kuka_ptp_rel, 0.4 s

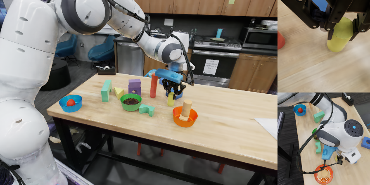R joints -14 27 -11 -98 7 126 -13, 613 -269 59, 1 0 -100, -26 -97 0, 32. Camera -124 -427 505, 77 39 -50, 45 -89 2

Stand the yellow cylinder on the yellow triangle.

PTP_REL {A1 1.49, A2 -8.99, A3 1.12, A4 -6.46, A5 -2.91, A6 -2.44, A7 -2.97}
GRIP(0.6)
